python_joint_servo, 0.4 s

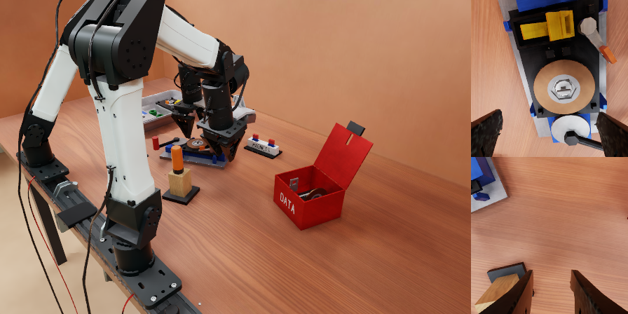R joints 17 92 64 -50 0 10, 308 -153 114, 20 6 -98, 12 -99 -4, 34. L joints -28 123 99 -63 0 47, 383 57 86, 6 -2 -100, -96 -28 -5, 79. Camera -183 -695 521, 60 62 -50, 72 -70 0
right.servo_j([0.304, 1.602, 1.109, -0.871, -0.002, 0.177])
right.gripper.move(0.034)
left.servo_j([-0.484, 2.155, 1.736, -1.094, 0.003, 0.824])
left.gripper.move(0.079)

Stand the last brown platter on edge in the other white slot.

left.servo_j([-0.517, 2.171, 1.732, -1.075, 0.010, 0.843])
left.gripper.move(0.080)
